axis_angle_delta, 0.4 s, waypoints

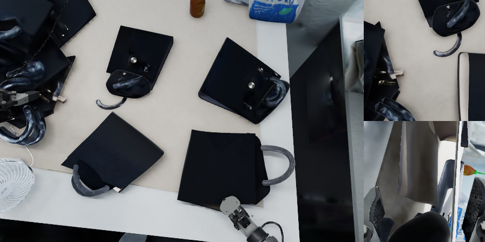R 245 -131 57, 62 71 -33, 22 25 94, 72. L 460 434 343, 75 -33 -57, -41 -91 -1, 121. Camera 240 8 909, 29 4 -96, 14 -99 0

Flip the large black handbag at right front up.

right position: 2.6 2.5 0.3; rotation: 0.87 -0.49 -0.06 0.4; gripper: 3.2
